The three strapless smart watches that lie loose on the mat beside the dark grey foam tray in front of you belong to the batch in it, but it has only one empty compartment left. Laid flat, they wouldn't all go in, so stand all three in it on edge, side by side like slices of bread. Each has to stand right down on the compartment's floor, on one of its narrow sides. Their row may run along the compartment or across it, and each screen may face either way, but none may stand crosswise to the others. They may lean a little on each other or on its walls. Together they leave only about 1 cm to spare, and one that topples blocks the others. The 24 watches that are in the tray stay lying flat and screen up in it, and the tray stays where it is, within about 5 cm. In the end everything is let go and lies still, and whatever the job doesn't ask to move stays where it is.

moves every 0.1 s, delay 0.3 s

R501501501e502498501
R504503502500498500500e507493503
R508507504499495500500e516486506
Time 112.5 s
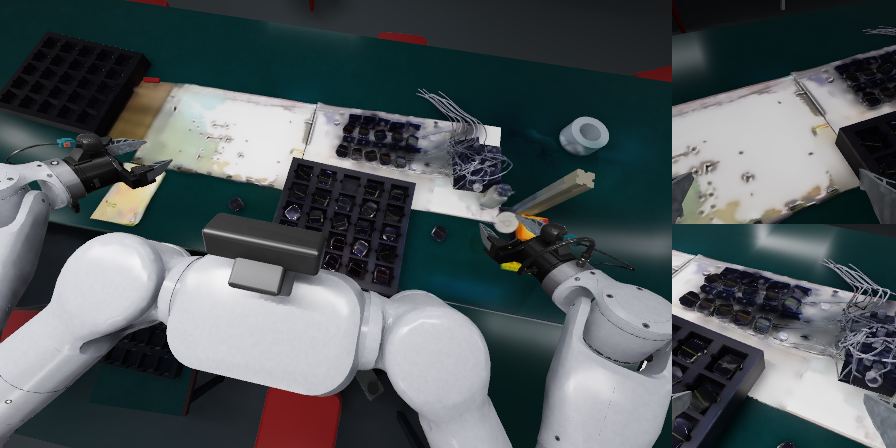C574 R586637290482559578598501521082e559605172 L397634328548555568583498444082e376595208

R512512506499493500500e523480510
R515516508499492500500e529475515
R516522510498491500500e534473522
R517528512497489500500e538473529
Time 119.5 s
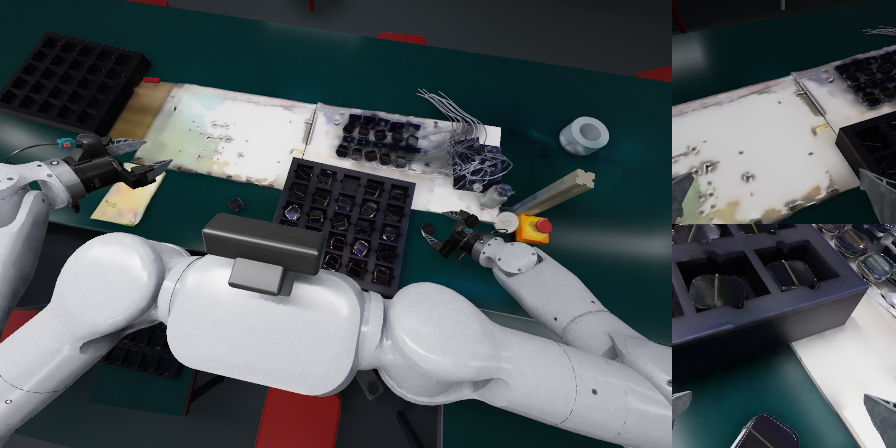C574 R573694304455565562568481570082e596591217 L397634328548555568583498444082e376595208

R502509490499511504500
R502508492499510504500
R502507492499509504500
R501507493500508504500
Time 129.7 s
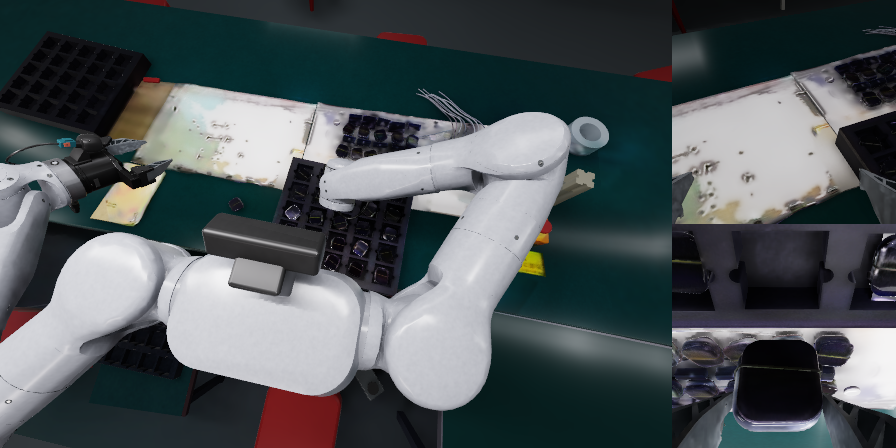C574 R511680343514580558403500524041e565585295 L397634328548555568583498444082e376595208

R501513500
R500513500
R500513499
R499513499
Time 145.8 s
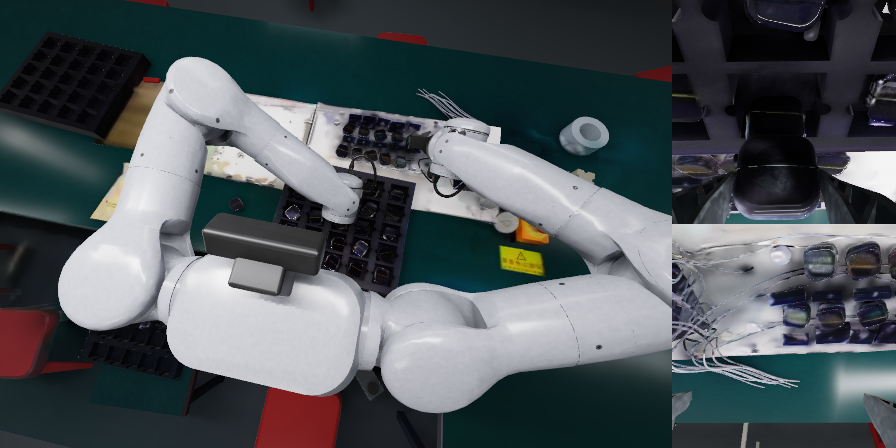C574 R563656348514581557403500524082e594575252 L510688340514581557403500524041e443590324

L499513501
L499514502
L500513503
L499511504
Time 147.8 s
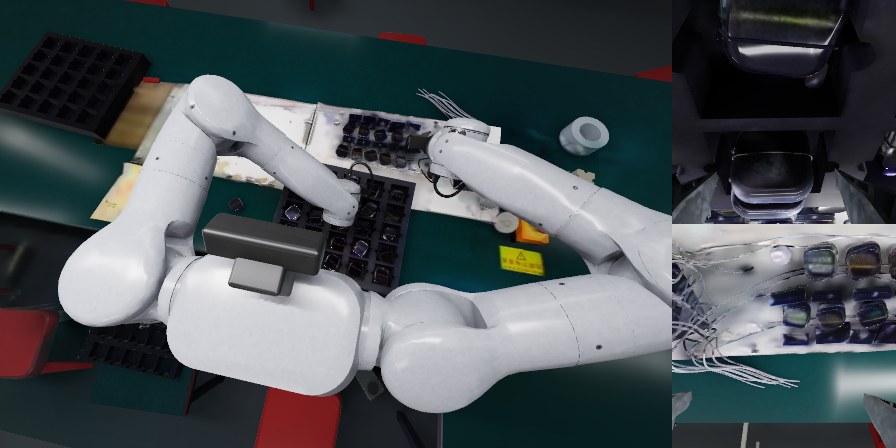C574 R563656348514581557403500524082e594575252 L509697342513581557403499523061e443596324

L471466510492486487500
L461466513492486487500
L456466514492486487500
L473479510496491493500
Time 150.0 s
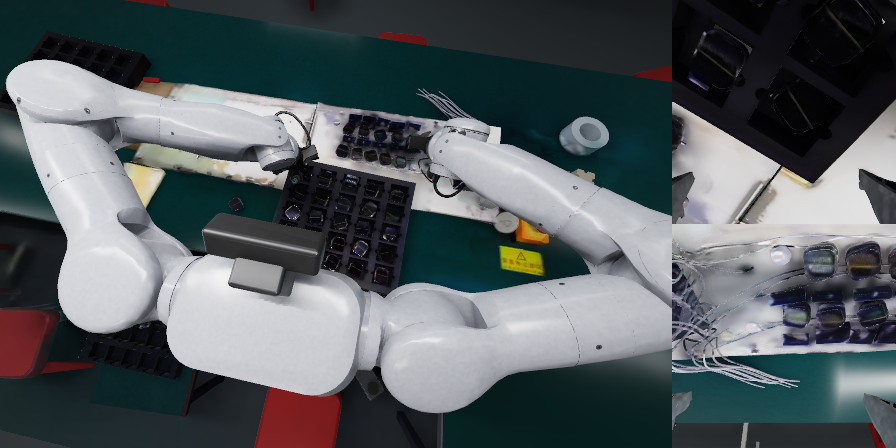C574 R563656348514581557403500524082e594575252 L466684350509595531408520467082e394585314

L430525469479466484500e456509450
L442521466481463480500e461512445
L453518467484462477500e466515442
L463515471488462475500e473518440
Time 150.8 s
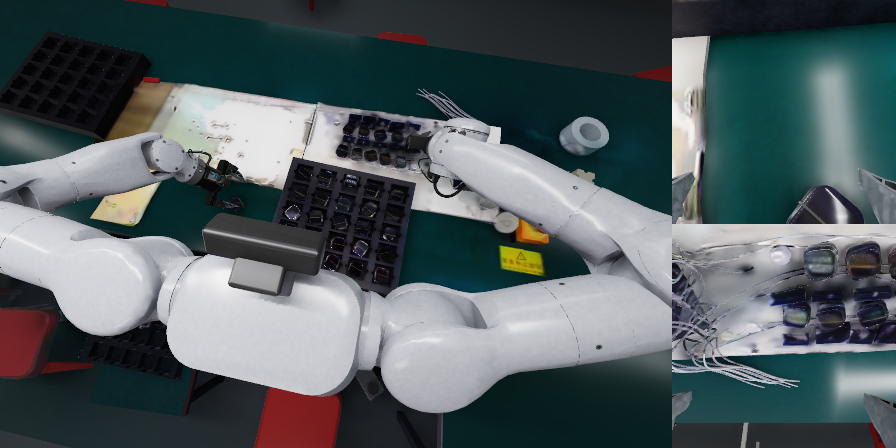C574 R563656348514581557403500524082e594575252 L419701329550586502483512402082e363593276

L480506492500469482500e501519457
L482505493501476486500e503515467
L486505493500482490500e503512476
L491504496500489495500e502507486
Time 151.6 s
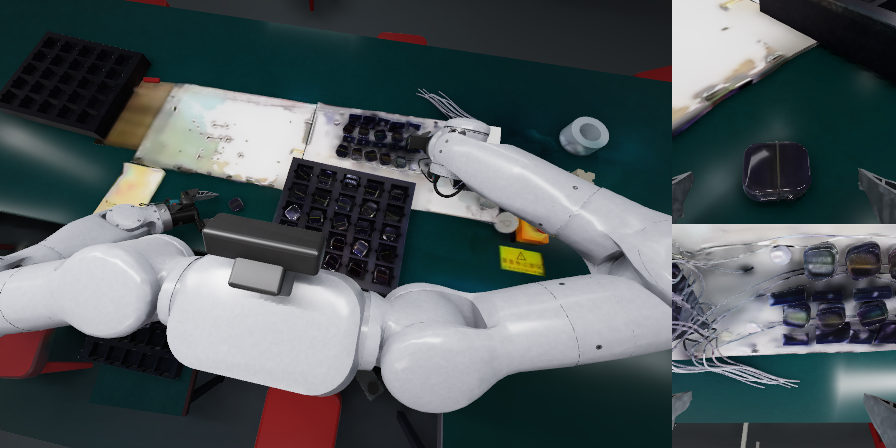C574 R563656348514581557403500524082e594575252 L406705322569558545554500416082e361605246

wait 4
L503505501500498500492
L506510503500497500492
L505508501500499500495
L504508503500499500491
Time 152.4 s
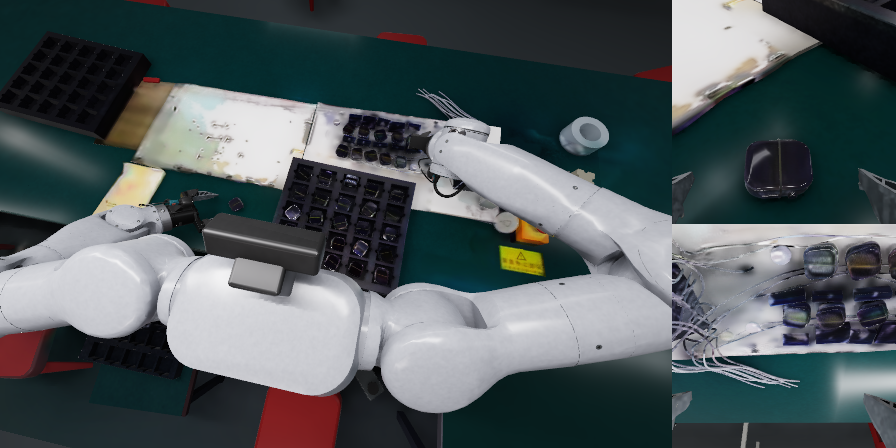C574 R563656348514581557403500524082e594575252 L406705322568557545556500417080e361605246

L505510504500497500492
L505507503
L505507502500499500493
L505510504500500500493
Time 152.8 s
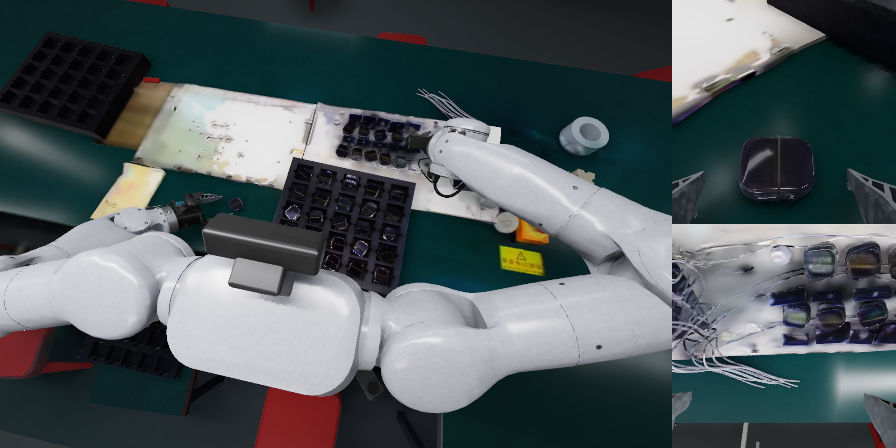C574 R563656348514581557403500524082e594575252 L408709323567557547558500419068e361608247

L505510504
L504508504
L503506503
L503505502
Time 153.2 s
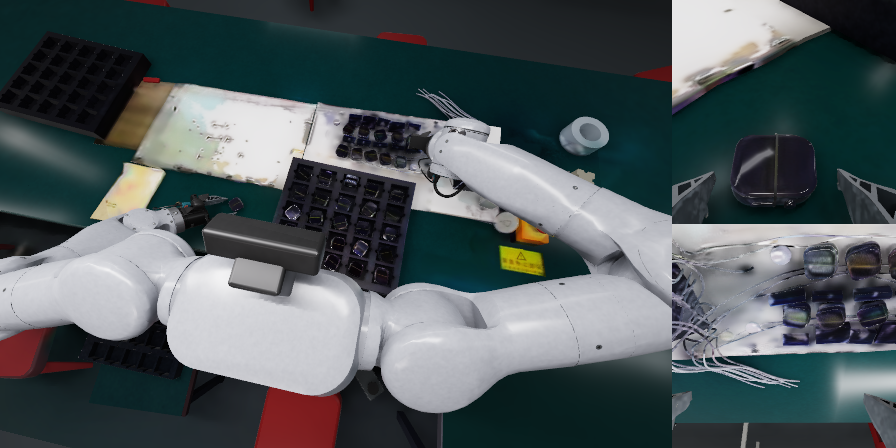C574 R563656348514581557403500524082e594575252 L410712324566557548559499419060e362611248

L502503501500500500460
L500501500500500500460
L500500500500499500460
L500500500500499500460
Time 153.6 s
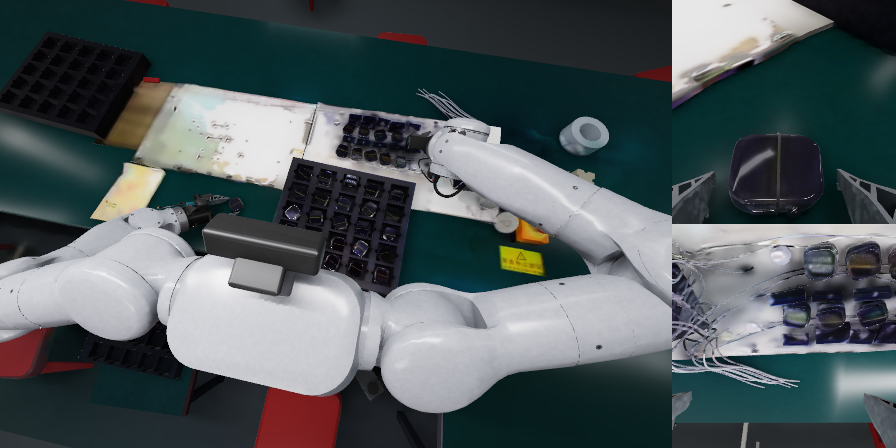C574 R563656348514581557403500524082e594575252 L411715325567557548559500419053e363614248

L501500499500500500460
L500500500500500500460
L500490500
L500480500
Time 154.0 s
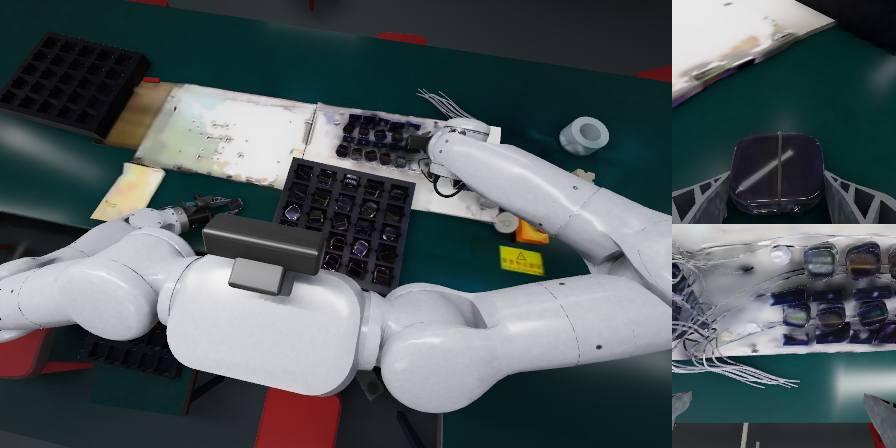C574 R563656348514581557403500524082e594575252 L411715325566557548559500419044e363614248

L506473502504507506490
L512470504507512511490
L524468509507514512490
L530469512507514512490
L538467519509514511490
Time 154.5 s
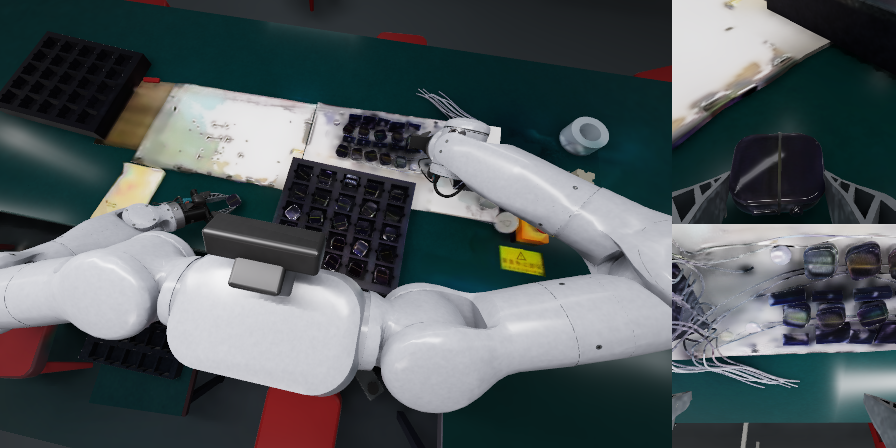C574 R563656348514581557403500524082e594575252 L412706326565559547555506417044e361606249

L543467522509514511490
L546466523509515511490
L546465524509515511490
L546465524509515511490
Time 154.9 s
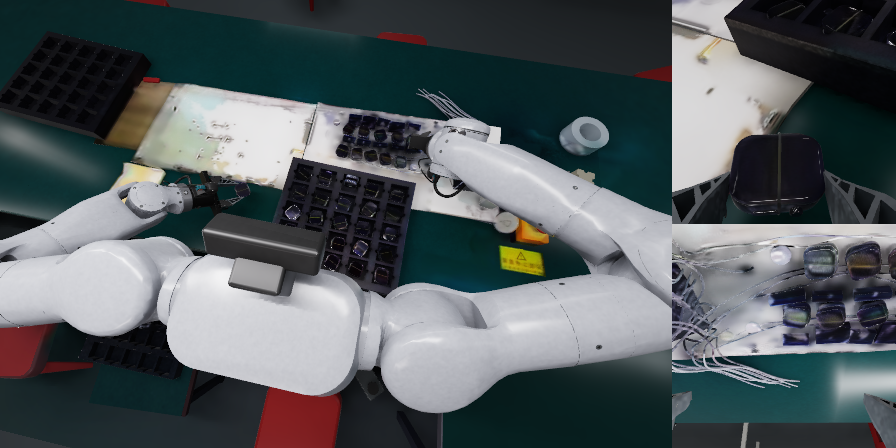C574 R563656348514581557403500524082e594575252 L424695332562567541535524409044e360600252

L546465524510515511490
L546465524510515512490
L546466523510515512490
L547465523510516511490
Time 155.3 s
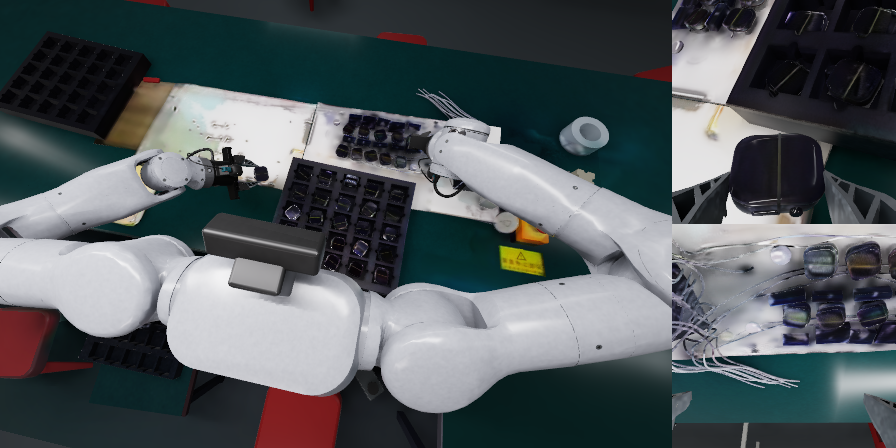C574 R563656348514581557403500524082e594575252 L441682341558573537511538408044e361596265

L546466523509515512490
L544467524509515513490
L545466524509515512490
L527479515506509507490
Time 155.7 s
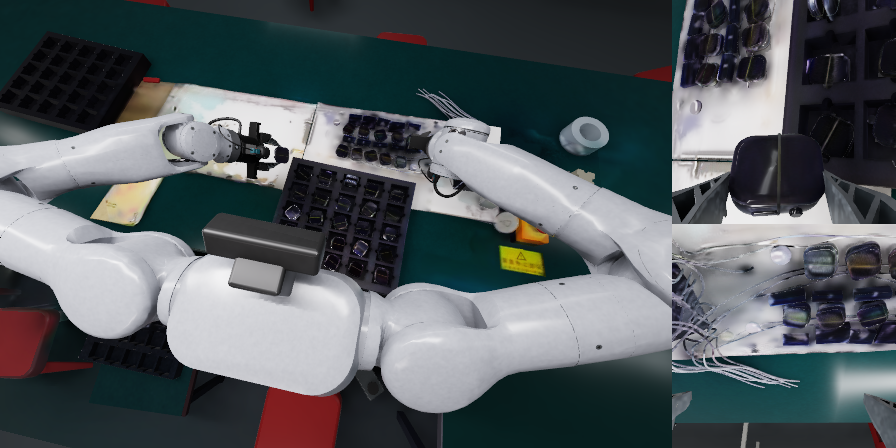C574 R563656348514581557403500524082e594575252 L459669350552578535486549414044e368586286

L510492506503503502490
hold
hold
hold
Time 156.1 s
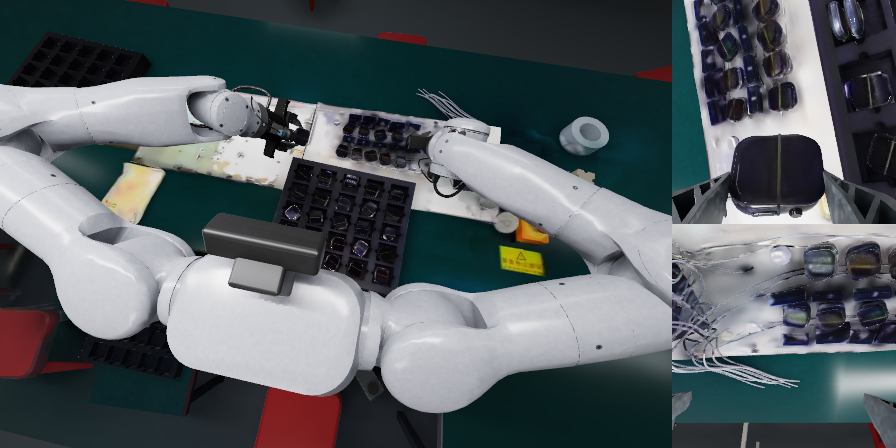C574 R563656348514581557403500524082e594575252 L472659357548581534466553422044e379576300

L501502500501502502490e503499503
L503508497502506507490e510496509
L506517492502511513490e519494517
L510523488503516518490e529492524
L514526486506520522490e539492529
L517528485508524525490e548493531
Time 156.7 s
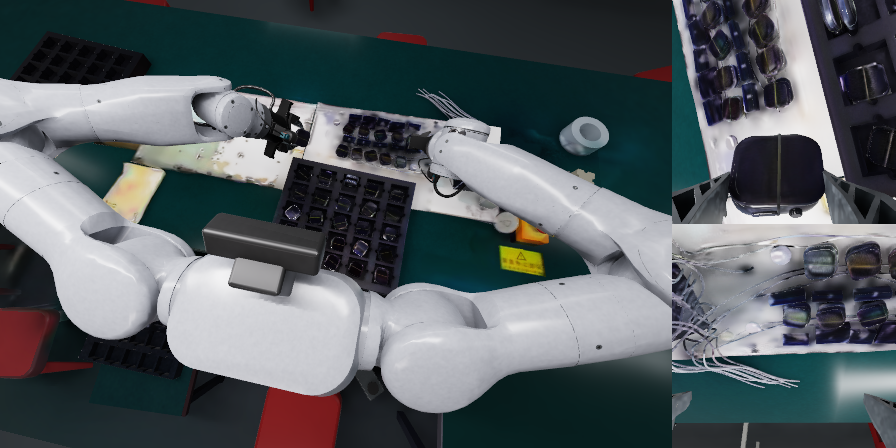C574 R563656348514581557403500524082e594575252 L473661357544584534458552426044e382575303

L521528484509527525490e556495530
L526525485510527525490e562498527
L530522484512527524490e567503523
L539518482514528520490e568506517
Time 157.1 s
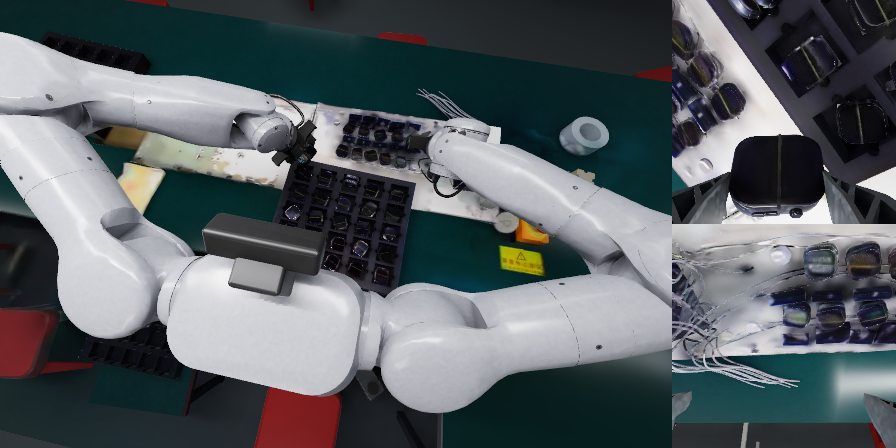C574 R563656348514581557403500524082e594575252 L477672352524591533423538449044e399572314

L542515479514527516490e566509510
L544512476513525513490e561511504
L543509475511522510490e555512500
L539506475509518506490e545511497
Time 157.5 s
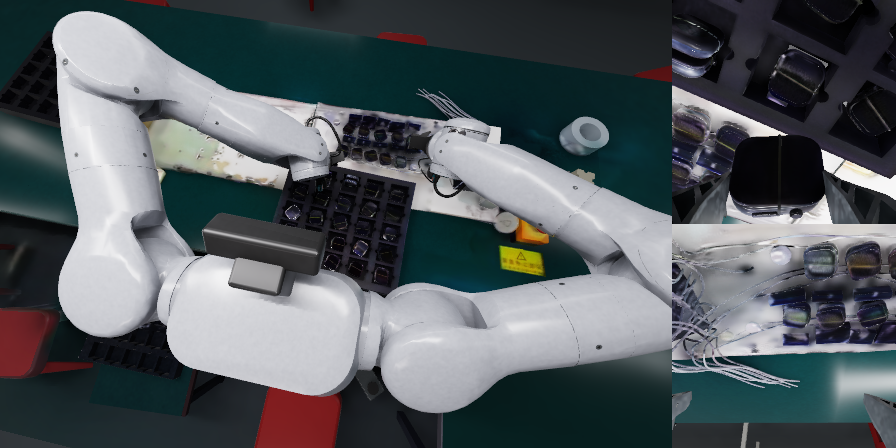C574 R563656348514581557403500524082e594575252 L490679347509589545402515489044e424573322

L530504480507513504490e534509496
L518503486504508502490e521506497
L508501494502503500490e509503498
L502501498
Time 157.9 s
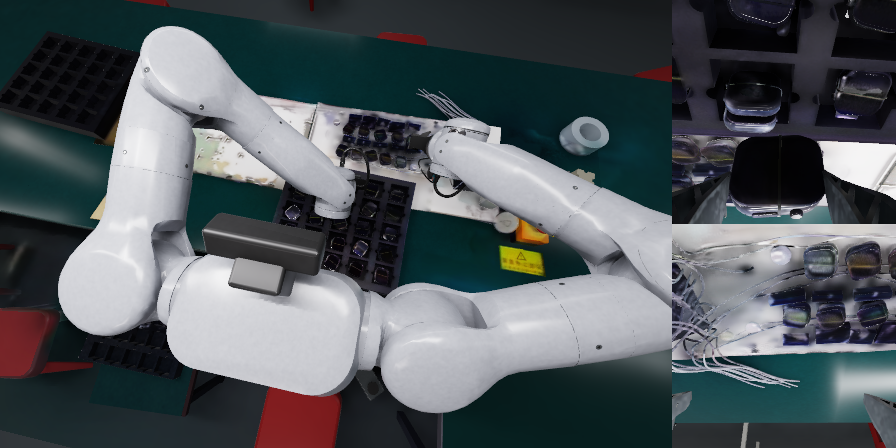C574 R563656348514581557403500524082e594575252 L505682338512582556402501519044e444576322

hold
hold
hold
hold
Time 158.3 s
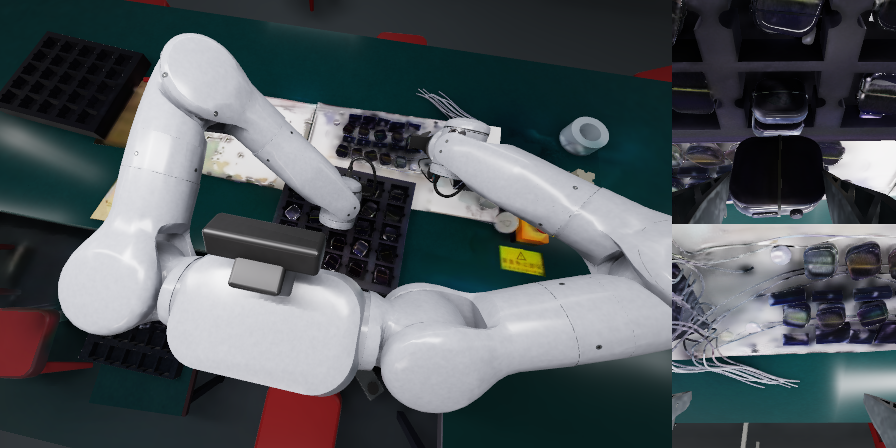C574 R563656348514581557403500524082e594575252 L509682336514580558403500524044e448578322

L499504500
L499508501
L500510501
L501511501
L501511501
L500511501
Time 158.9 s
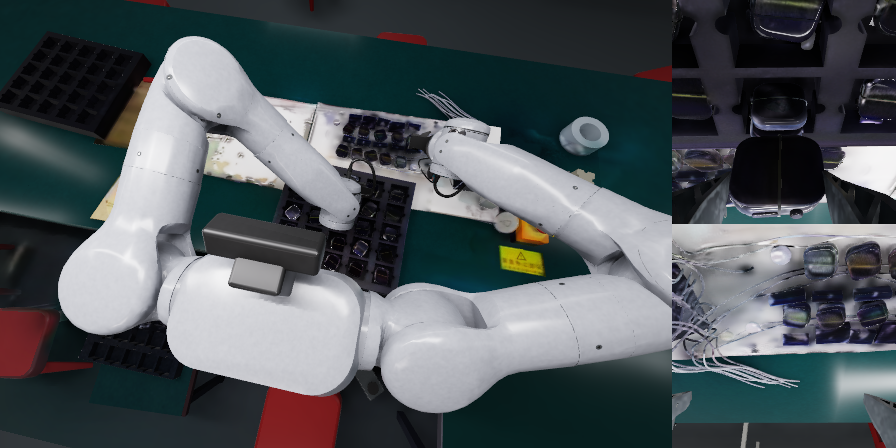C574 R563656348514581557403500524082e594575252 L509684336514580558403500524044e449579322

L500511500
L500511500
L500512499
L500511500
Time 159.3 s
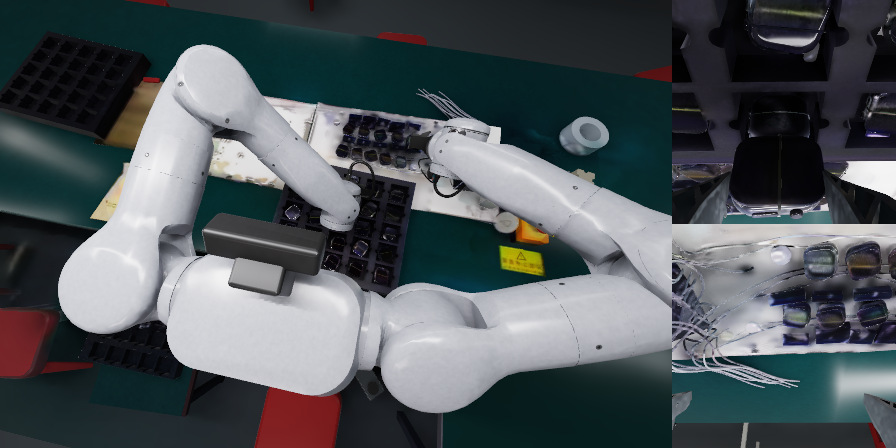C574 R563656348514581557403500524082e594575252 L509688337514580558403500524044e450582322

L500511499
L500511500
L500512499
L500511500
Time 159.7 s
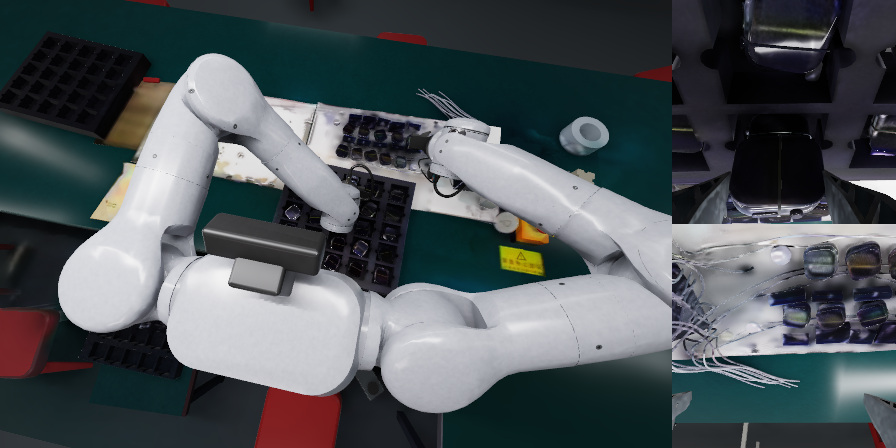C574 R563656348514581557403500524082e594575252 L509693337514580558403500524044e451585322

L500510499
L500509500
L500507499
L500506500
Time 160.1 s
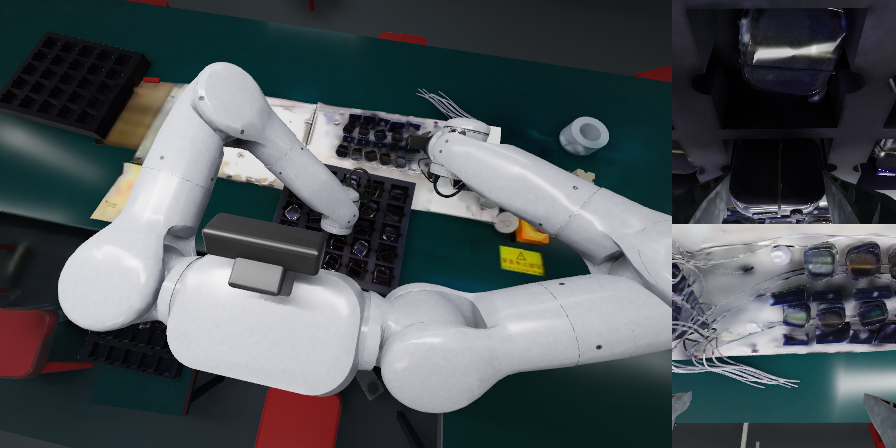C574 R563656348514581557403500524082e594575252 L509697337514580558403500524044e452589322

L500505499
L500504500
L501502500499500500514
L501501500499500500510
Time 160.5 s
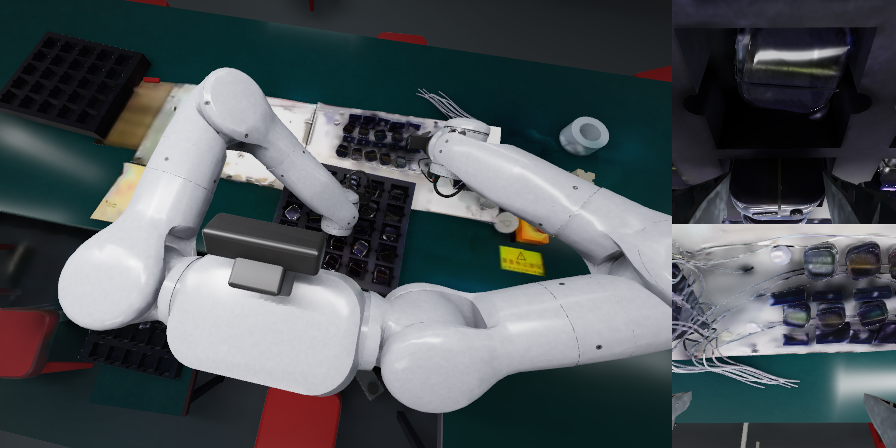C574 R563656348514581557403500524082e594575252 L509700337514580558403500524044e453591322

L500500499500500500507
hold
hold
hold
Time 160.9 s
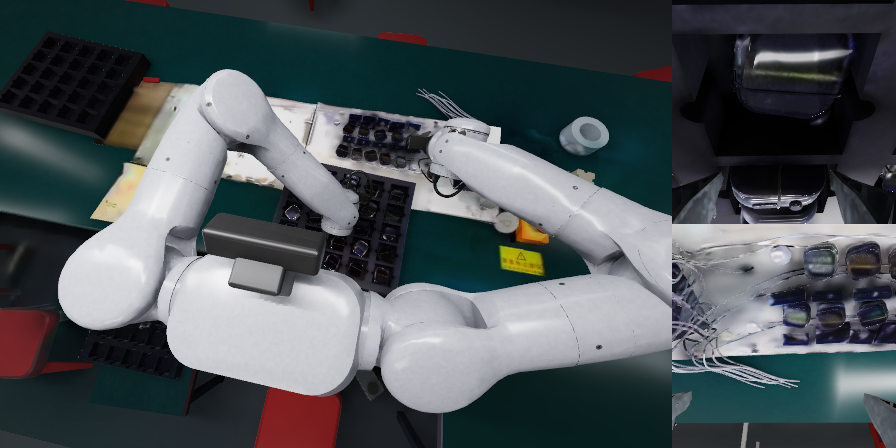C574 R563656348514581557403500524082e594575252 L509700337514580558403500524053e453591322

L500486499500500500513
L500472499500500500513
L502458503500500500523
L501451503500500500517
